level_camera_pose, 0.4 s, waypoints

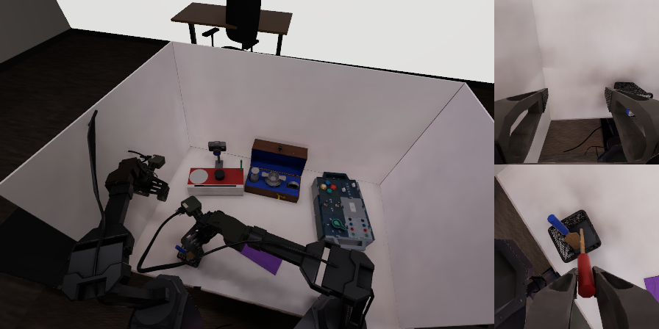R -147 746 272, -37 92 13, 70 18 69, 13. L -329 731 422, 2 100 8, 96 0 -28, 69. Camera 987, 2 78 63, 100 -3 0
R463687318463592513570518569013 L418683355502600508596500472069

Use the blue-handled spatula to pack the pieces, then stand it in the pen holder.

R462690318464593512571518568000 L418683356502600508596500472069
